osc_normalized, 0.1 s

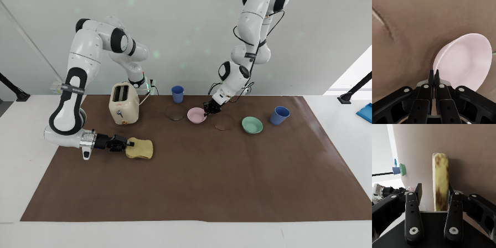R 613 -312 69, -6 88 -46, 2 -46 -89, 45. L 374 97 36, 3 -44 -90, 7 -90 44, 4. Camera 993 -35 790, -59 1 -81, 0 100 1

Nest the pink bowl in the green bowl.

[0.003, -0.047, -0.020, 0.000, 0.000, 0.000, -0.02, 0.000, 0.000, 0.000, 0.000, 0.000, 0.000, 1.00]
